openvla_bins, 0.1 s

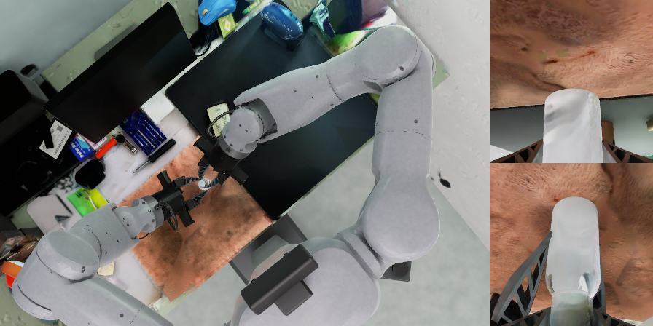R -94 44 1265, -45 58 68, 77 64 -3, 20. L -100 52 1305, 69 -33 64, -48 -87 7, 28. Camera 1366, 0 -9 -100

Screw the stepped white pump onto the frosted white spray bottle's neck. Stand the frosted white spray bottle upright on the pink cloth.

128 128 128 129 128 147 0 128 127 128 129 126 119 0
